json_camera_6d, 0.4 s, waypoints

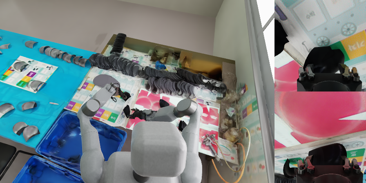R -74 190 1422, -61 -3 79, -61 65 -45, 67. L -117 39 1517, 37 22 90, -65 -63 42, 66. Camera 1332, 1 -56 -83
{"right": {"position": [-0.074, 0.190, 1.422], "rotation": [0.501, 0.760, 0.415, -0.611, 0.650, -0.452], "gripper": 0.067}, "left": {"position": [-0.117, 0.039, 1.517], "rotation": [-0.665, 0.741, 0.094, -0.648, -0.634, 0.422], "gripper": 0.066}}

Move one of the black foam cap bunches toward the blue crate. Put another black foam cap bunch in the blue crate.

{"right": {"position": [-0.075, 0.185, 1.415], "rotation": [0.503, 0.758, 0.416, -0.609, 0.652, -0.452], "gripper": 0.026}, "left": {"position": [-0.116, 0.034, 1.512], "rotation": [-0.665, 0.741, 0.093, -0.648, -0.634, 0.422], "gripper": 0.026}}
